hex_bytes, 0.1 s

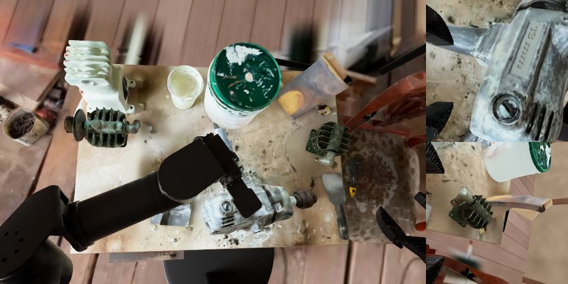R 521 624 -23, -26 59 76, 95 3 30, 105. L 96 761 41, 8 99 -8, -82 3 -57, 80. Camera 859, 11 98 17, 99 -12 0

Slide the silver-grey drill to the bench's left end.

8008008008008008000007EC7C07E58087E78303BF
